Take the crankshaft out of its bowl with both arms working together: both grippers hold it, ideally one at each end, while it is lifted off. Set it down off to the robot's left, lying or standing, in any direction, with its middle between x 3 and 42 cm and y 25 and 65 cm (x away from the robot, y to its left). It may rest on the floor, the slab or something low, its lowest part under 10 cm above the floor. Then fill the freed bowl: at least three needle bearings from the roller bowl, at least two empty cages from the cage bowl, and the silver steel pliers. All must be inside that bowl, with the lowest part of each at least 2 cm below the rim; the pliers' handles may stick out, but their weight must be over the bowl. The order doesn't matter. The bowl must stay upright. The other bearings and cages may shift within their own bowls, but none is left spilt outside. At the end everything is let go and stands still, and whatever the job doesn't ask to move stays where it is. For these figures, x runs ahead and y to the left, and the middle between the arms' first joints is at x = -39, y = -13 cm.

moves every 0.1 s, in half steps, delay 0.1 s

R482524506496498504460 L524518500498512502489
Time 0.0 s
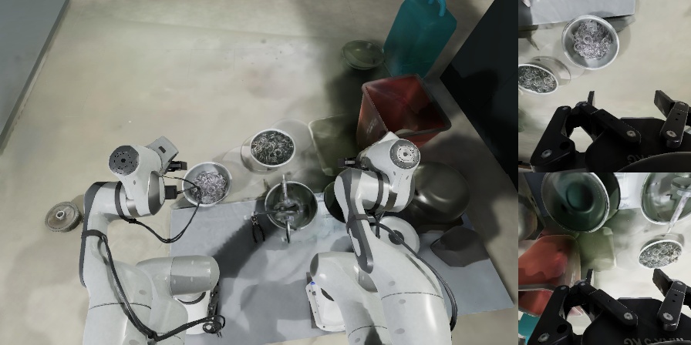C560 R586712378502588547400503499087e570666229 L424712376497588547400498497088e440668226

R465548511491496509460 L548536502494522505489
R463552517491496511460 L555538503494522503491
R468542519493498509467 L553530503496520502500
R469542515491498511477 L554532499496522504500
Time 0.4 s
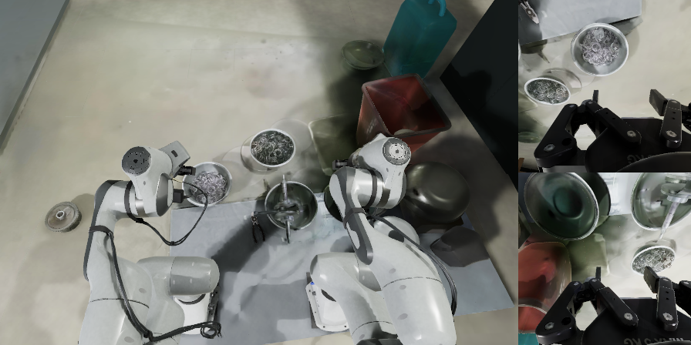C560 R580720380496591542400497497061e573662233 L433719375501590544401496511076e436667227

R465546517491498511487 L562534498496522504500
R470542521493498509500 L562532498496522502500
R470540519493496509500 L562528498496522502500
R469538517493496509500 L560528497496520504500
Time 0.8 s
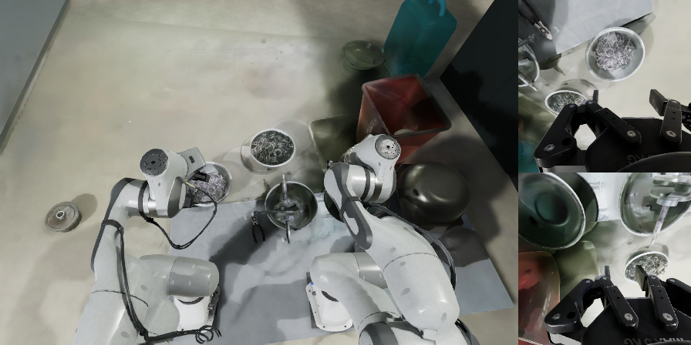C560 R574729383489593536401490496042e576655241 L445726375505591540404493528076e430666229

R472538521493498509500 L562526496496518504500
R472536521493498509500 L564526496494520503500
R472534521493498509500 L564524496496520502500
R472532521493496509500 L564524496496518502500
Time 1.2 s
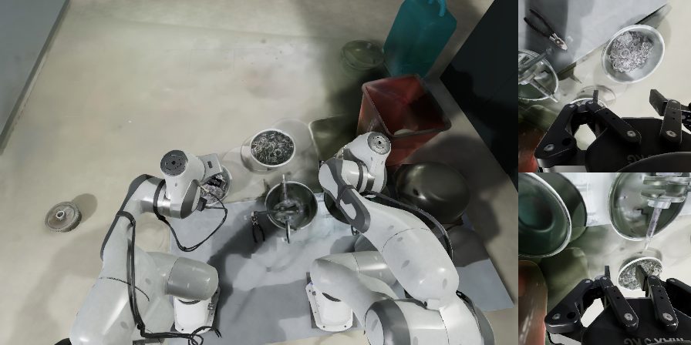C560 R567738387483594530402484495042e579649251 L459731373508593536410492543076e426662233

R474532520491496509500 L566522492496520504500
R476532520493498509500 L564524494496520502500
R476530520493498509500 L564520494496518502500
R474530518493496511500 L566522494494518503500
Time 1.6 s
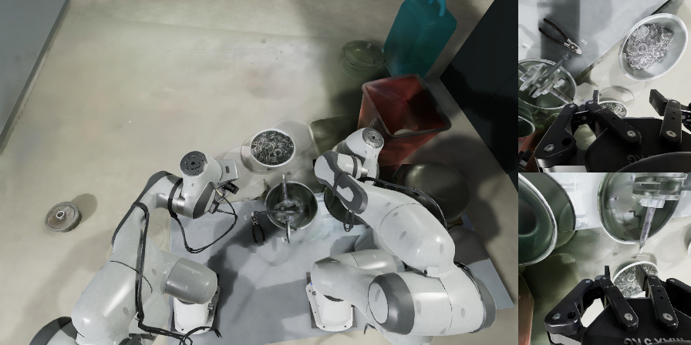C560 R562745390477594524403477494042e581645263 L472736371511594532417491556076e422657240

R476528520493496511500 L566520494494518505500
R476530522493498509500 L566520494496520502500
R474530520493498509500 L566520492496520502500
R476528520493496509500 L563520490496518502500
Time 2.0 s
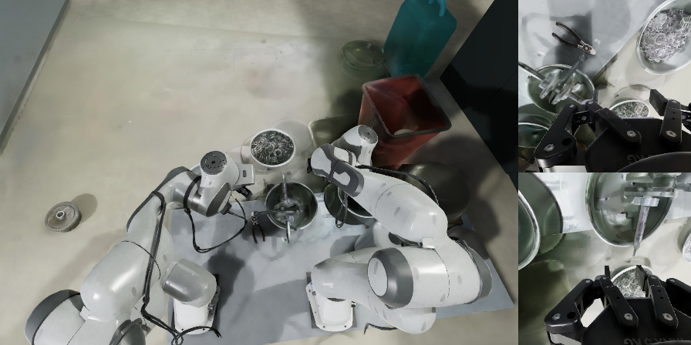C560 R557750393471594519404471494042e582642272 L483740370512595528425490566076e422652249

R480528520493496509500 L564520494494520505500
R476528518491498509500 L568520494494522503500
R474528518491498509500 L568520492494520503500
R476528520491496511500 L566520492496520502500
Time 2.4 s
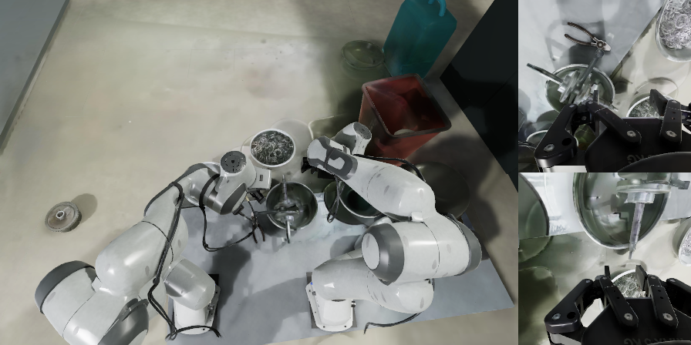C560 R552757397464593511407465494042e580640286 L499745367513597521438491578076e425646261

R476528520491496511500 L565520490496522504500
R478526520491496511500 L564522492494522505500
R476526518491496511500 L564522492494524505500
R475528516491496513500 L564522492494526503500
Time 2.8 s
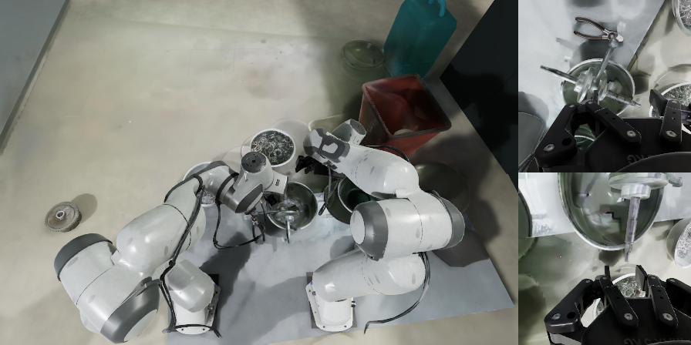C560 R547763401457590504410457494042e576640298 L512750365513598516453492588076e431642272

R477530516489496513500 L561522490492526505500
R479526516489496511500 L552522493492526505500
R483516514493498509500 L540516496494520503500
R485514507493498509500 L528514495496518502500
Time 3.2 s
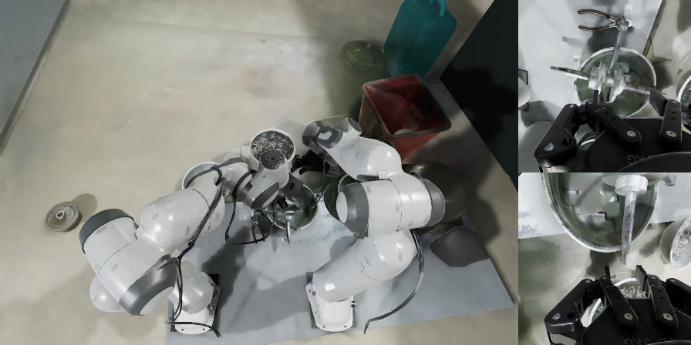C560 R542769404450587496414450495042e572642310 L523755363512599509471495595076e438640282

R486514503493498509500 L524512494496518502500
R491514507493498507500 L522514496494516503500
R493510507495498507500 L518510498496512502500
R492506503497498506500 L514506499498510502500
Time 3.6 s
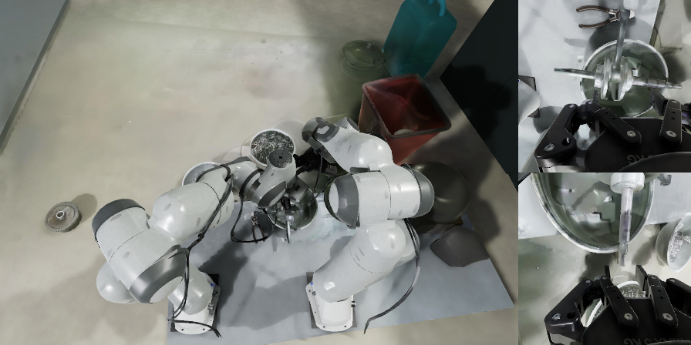C560 R539772405446584491416445497042e569644316 L528758362511599505483497598076e442640287

R494508503497498506500 L510508497496512502500
R492510501495498507500 L508512499496514504500
R492512503493498507500 L508514501496516502500
R492510503495498507500 L510512499496516502500
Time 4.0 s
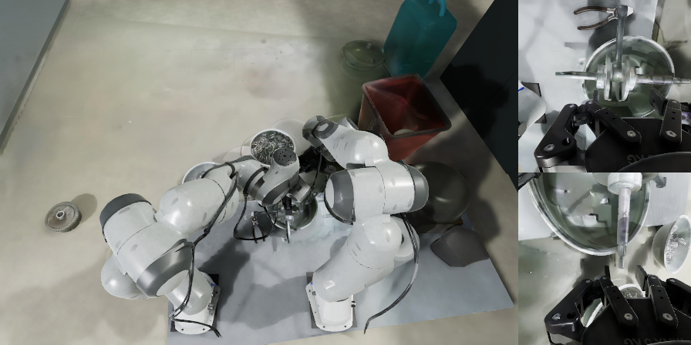C560 R538774405442581487419442498042e568646319 L530760362509600502492499600076e445640290

R496506502 L504506500496508502500
hold
hold
hold
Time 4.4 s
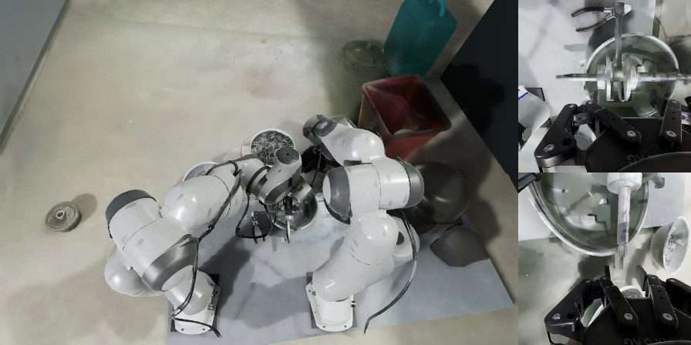C560 R537775405441579486420440498042e567647322 L530761362508600500498500600076e447640292

hold
R478520498 L500526498
R457542496 L502552496
R462544497 L504552498
R476532500 L506538499
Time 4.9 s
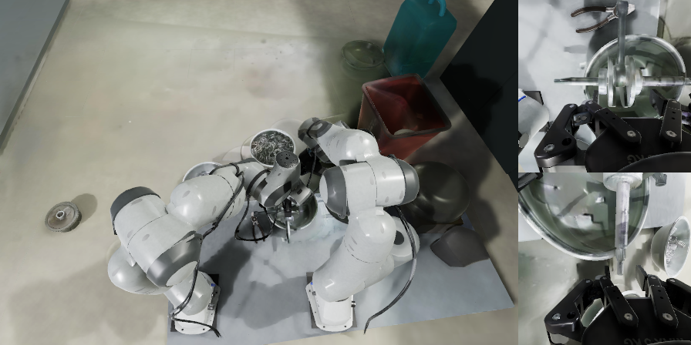C560 R532780404441579485420440498042e565648324 L530767361508600500498501600076e449640294

R484520499 L504528500
R482526496 L504534500
R484530495 L506532501
R492514501 L504514502
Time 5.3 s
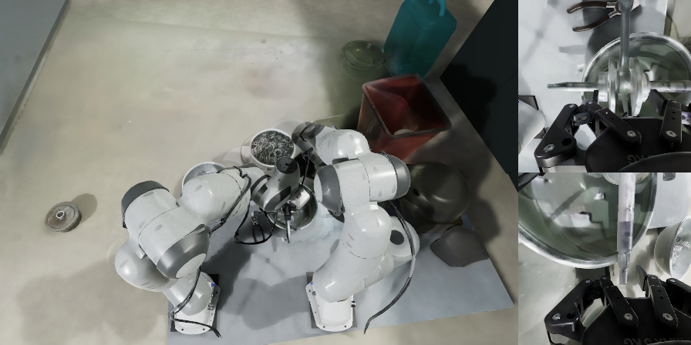C560 R527785403441579485420440498042e562650327 L531774361508600500498501600076e453641298

hold
R500500502500500500460 L502498500502500498460
R500500500500500500460 L502498500502500498460
R500500500500500500460 L500500500500500500460
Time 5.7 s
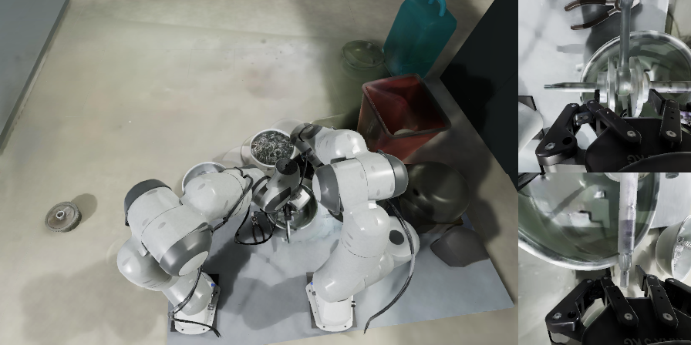C560 R527786403441579486420440498035e562650328 L531775361509600500498500600068e454642299

R500500500500500500471 L500500500500500500460
R500498500500500500480 L500498502500500500460
R500498500500500500487 L500500500500500500460
R500498500500500500487 L500496500500500500460
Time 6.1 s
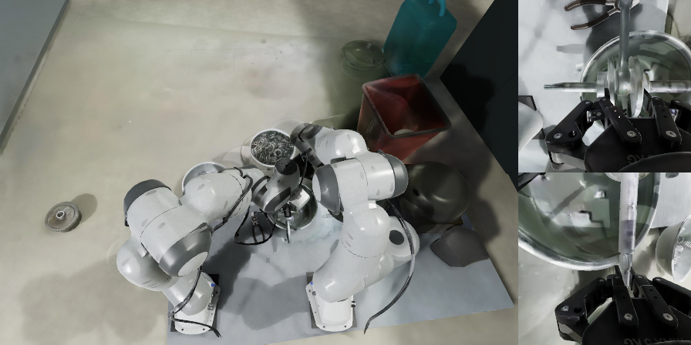C560 R527786403441579486420440498013e562650328 L531775361509600500497500600047e453641299

R500498500500500500487 L500492500500500500460
L500486500
L500480500
R500484500 L500468500
R502470502 L502454500
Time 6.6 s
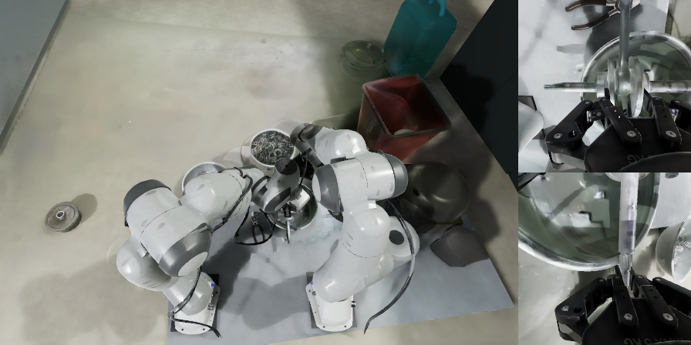C560 R527786403441579485420440498013e562650327 L531775361508600500498500600047e453641298

R502436502 L504420502
R500500500 L500500500500500500490
R500500500500500500490 L500500500
R504522502 L504534502
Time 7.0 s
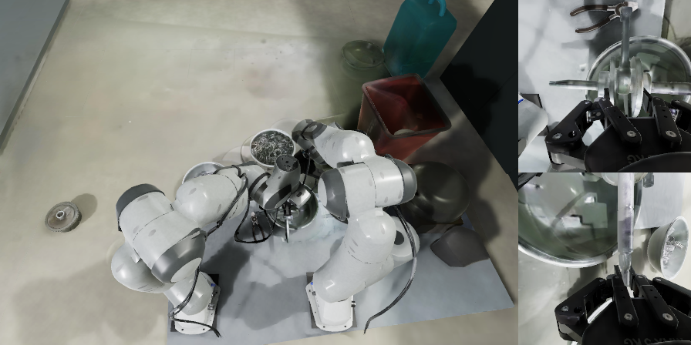C560 R527781403441579486420440498014e564648323 L530772360507600499498501600048e451641296

R503486508 L507498507
R498482502 L500494502
R498490500 L500496502
R496490500 L500496502
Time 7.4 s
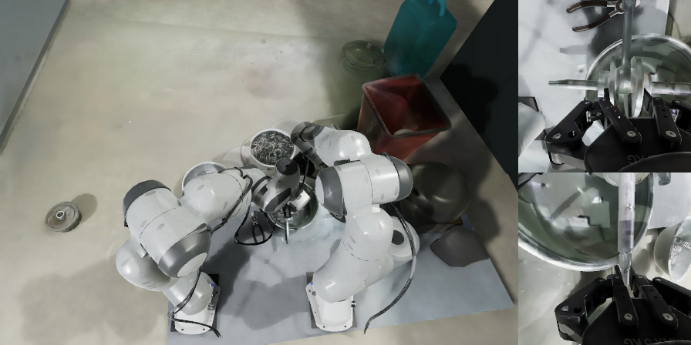C560 R528783403442580486419441497014e563649325 L531775361508600500498500600048e453641298

R496490500 L500496502
R496490500 L500484502
R496492500 L500472504
L503470506
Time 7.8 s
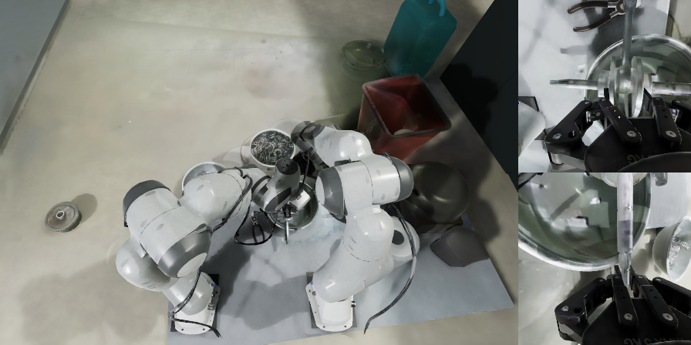C560 R527782403441580486420440498014e563648325 L530774360507600499498501600048e453641298

L505472506
R504508502 L507474505
R504508502 L507472505
R504508502 L507472505
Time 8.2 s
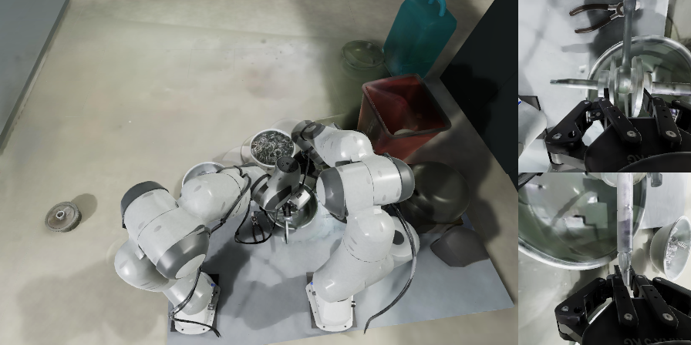C560 R527781403441579486420440498014e564648324 L530773360507600498498502600048e452641297

R502504502 L507476505
L500500500500500500490
R500492502 L500500500
L500516496
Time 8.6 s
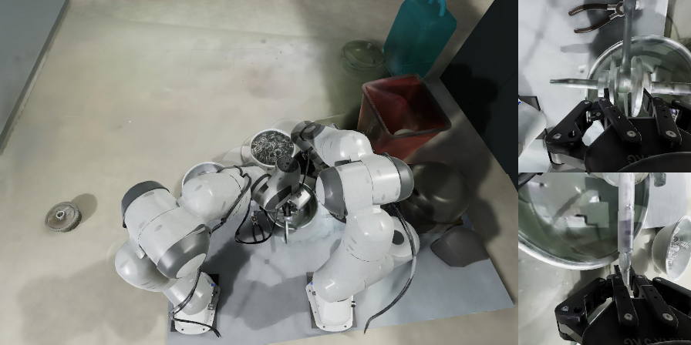C560 R527782403441580486420440497014e563648325 L530774361507600498498502600048e453641298

L500512498
R498494502 L498518498
R498494502 L498518498
R498496500 L498516496
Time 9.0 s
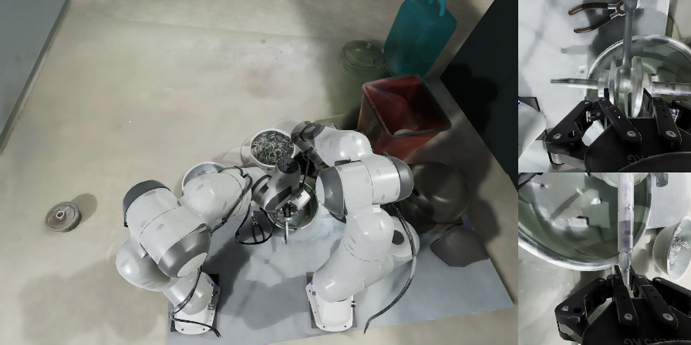C560 R528782403442580486420441497014e563648325 L530774361507600499498501600048e453641298

R496496500 L498516496
R496496500 L498516496
R498498500 L498502496
R498498500 L498486496
L498486496
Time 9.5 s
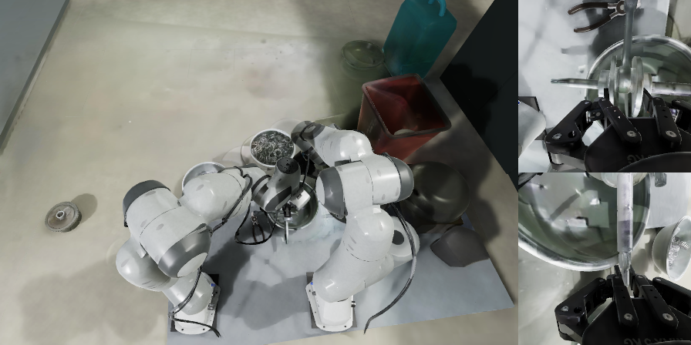C560 R527782403441580486420440498014e563648325 L530774360507600499498502600048e453641298

L498488498
R504506500 L502490498
R504506500 L502490498
R504506500 L502490498
R504506502 L502490498
R504506502 L502490498
R504506502 L502490498
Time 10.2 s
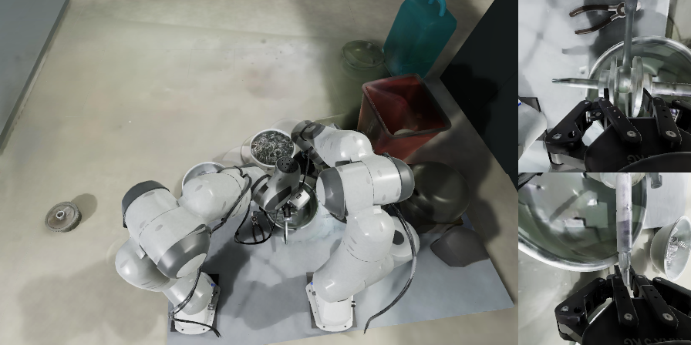C560 R527781403441579486420440498014e563648324 L530774360506600498498502600048e453641298

R502504502 L502492498
R502504502 L502494498
R502504502 L502494498
R502504502 L502494498
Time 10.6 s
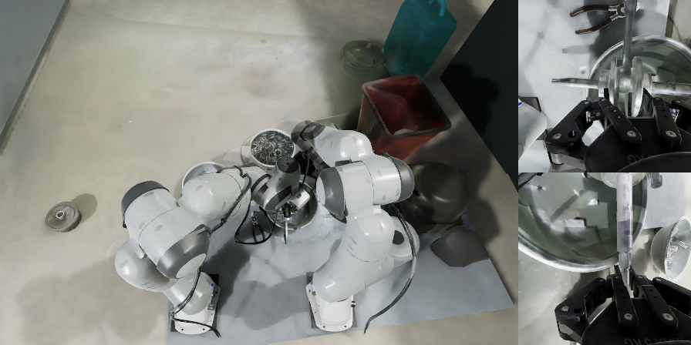C560 R527781403441579486420440498014e563648325 L530774360506600498498502600048e453641298

L502494500
L502494500
L502494498
L502494498
L502494498
L502494498
L502488500
L502484500
L502478500
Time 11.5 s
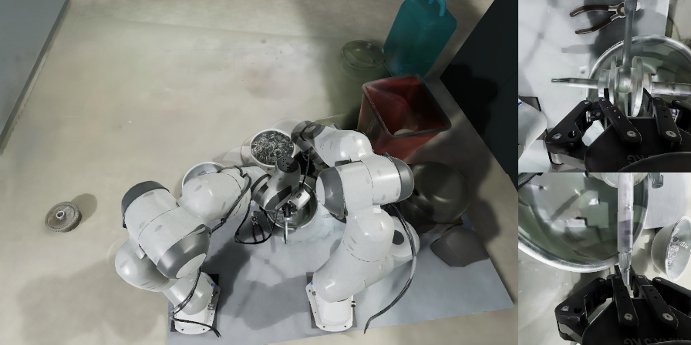C560 R527782403441579486420440498014e563648325 L530773360506600498498502600048e453641298

L504476500
L500500500
R500500500
L500518498
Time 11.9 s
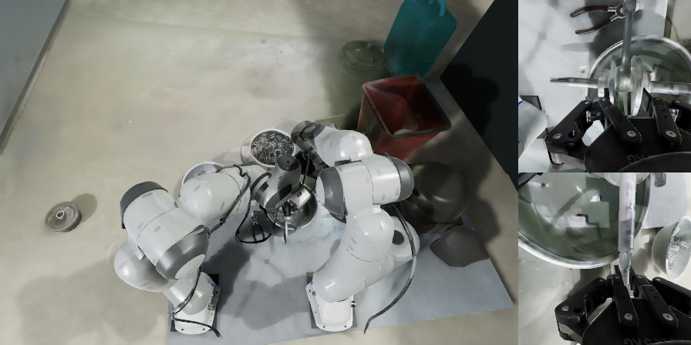C560 R527782403441580486420440498013e563648325 L530772361506600498498502600048e452641297

L500516498
L498510498
R498494498 L498506498
R498494498 L498506498
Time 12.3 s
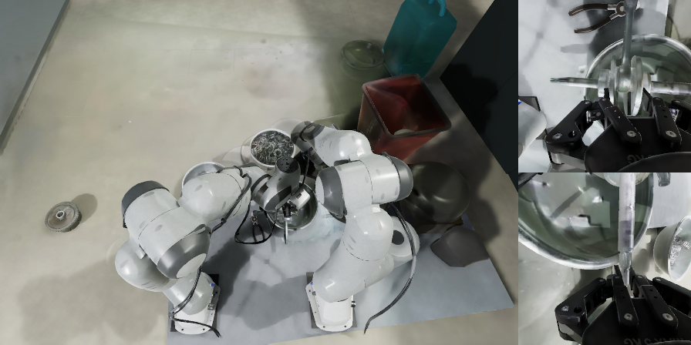C560 R528783403442580486419441497013e563649325 L530774361507600499498502600048e453641298

R498506498 L498508498498500502515
R498514498 L498508498498500502515
R498518498 L498508498498500502515
R498522500 L500510502500502500509
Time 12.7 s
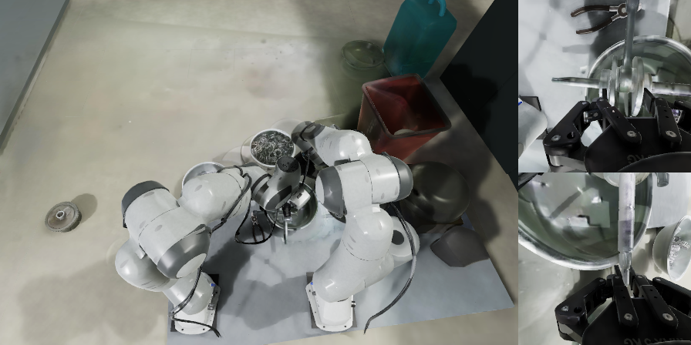C560 R528783403441579486420440498013e563649326 L530773360506600498498503600058e453641298

R498526498 L500514504
R498526496 L500512504
R499526492 L500508504
R499526490 L500508504
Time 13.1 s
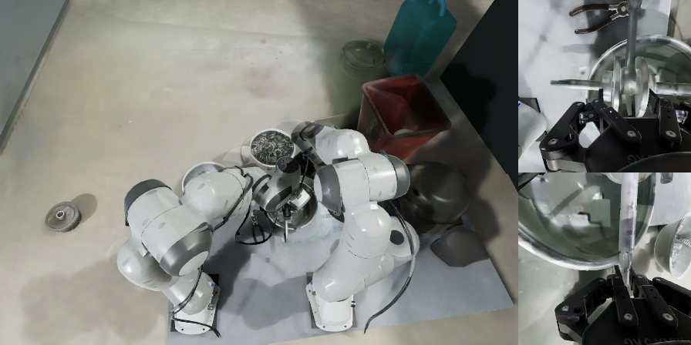C560 R527785405440579487420440498013e562650327 L530775360506600497498503600063e454642299

R499526490 L500510504
R499524488 L500508504
R499522488 L500504504
R499520488
